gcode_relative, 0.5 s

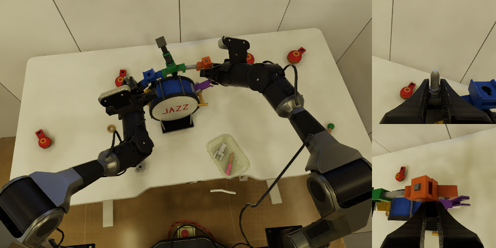R 451 -116 227, 58 44 -69, 17 -89 -42, 13. L 436 115 227, 98 12 -16, 16 -95 28, 14. Camera -7 -15 868, 43 -3 -90, -7 -100 -1

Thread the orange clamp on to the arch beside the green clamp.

T1 G91 G1 X-0.5 Y2.2 Z0.8 A-1.2 B-0.3 C-0.1 S0.2
T2 G91 G1 X0.0 Y0.5 Z0.1 A-0.3 B-0.1 C0.1 S0.0
